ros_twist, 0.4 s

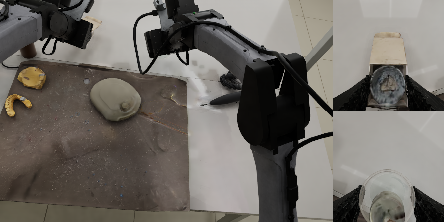R 566 -138 59, 53 15 -84, 28 -96 1, 71. L 592 83 62, 56 -27 -79, -42 -91 1, 51. Camera -6 6 699, 48 -19 -86, -9 -98 16

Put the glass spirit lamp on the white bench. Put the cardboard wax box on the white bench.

right_twist: {linear: {x: 0.000, y: 0.000, z: -0.009}, angular: {x: -0.01, y: 0.00, z: 0.00}}
right_gripper: {position: 0.061}
left_twist: {linear: {x: 0.000, y: 0.001, z: -0.014}, angular: {x: 0.00, y: 0.01, z: 0.01}}
left_gripper: {position: 0.049}
